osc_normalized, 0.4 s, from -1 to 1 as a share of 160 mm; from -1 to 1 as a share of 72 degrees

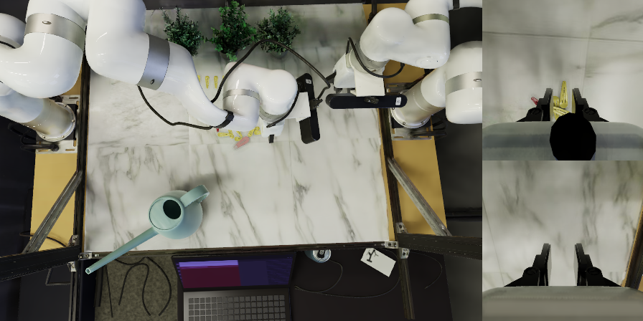R 31 -304 126, 0 0 -100, -1 -100 0, 25. L -51 -95 55, 0 0 -100, -100 -5 0, 22. Camera -310 -8 967, 17 -1 -98, -4 -100 0

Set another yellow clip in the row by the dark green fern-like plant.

[0.000, 0.000, 0.000, 0.000, 0.000, 0.000, 0.46, -0.005, -0.003, -0.027, -0.003, 0.001, -0.001, 0.50]
